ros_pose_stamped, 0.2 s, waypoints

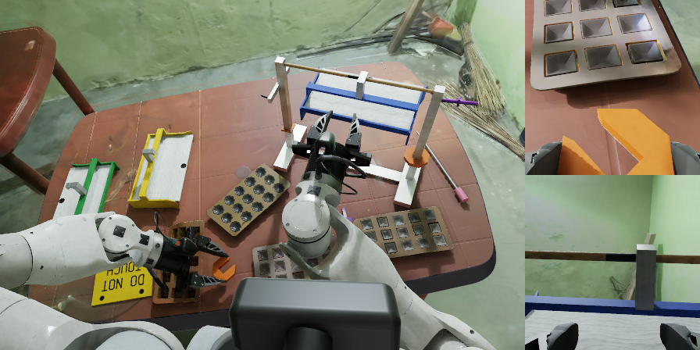R 503 -41 283, 97 -23 1, -23 -97 3, 45. L 270 226 46, 1 -74 -67, -100 -2 0, 54. Camera -4 -11 851, 54 17 -82, 9 -99 -14
right_pose: {position: {x: 0.5025, y: -0.0412, z: 0.2829}, orientation: {x: 0.699, y: -0.074, z: 0.706, w: 0.092}}
right_gripper: {position: 0.0448}
left_pose: {position: {x: 0.2703, y: 0.2263, z: 0.0457}, orientation: {x: 0.651, y: -0.641, z: 0.290, w: 0.285}}
left_gripper: {position: 0.0540}

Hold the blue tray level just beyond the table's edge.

right_pose: {position: {x: 0.5005, y: -0.0531, z: 0.2857}, orientation: {x: 0.704, y: -0.112, z: 0.692, w: 0.114}}
right_gripper: {position: 0.0457}
left_pose: {position: {x: 0.2703, y: 0.2265, z: 0.0458}, orientation: {x: 0.651, y: -0.641, z: 0.290, w: 0.284}}
left_gripper: {position: 0.0133}
